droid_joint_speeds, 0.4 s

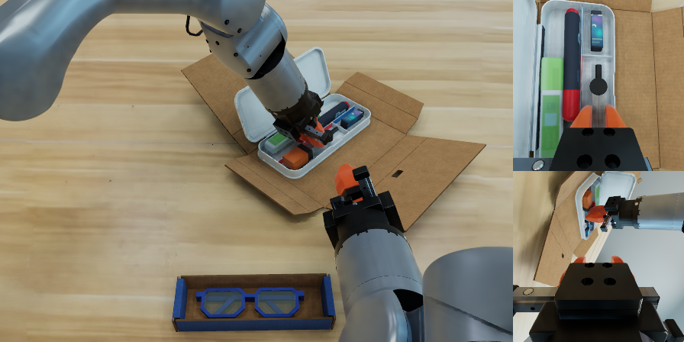R joints 80 119 -54 -1 -69 -52, 291 -70 132, 94 0 -33, 30 41 86, 31. L joints -40 146 -125 41 -7 -2, 477 -47 30, 25 -40 -88, -67 -73 14, 14. Camera -62 19 521, 69 4 -72, 4 -100 -1

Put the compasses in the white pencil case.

[0.00, 0.00, 0.00, 0.00, 0.00, 0.00, 0.64, 0.00, 0.00, 0.01, -0.02, 0.00, 0.00, 0.68]
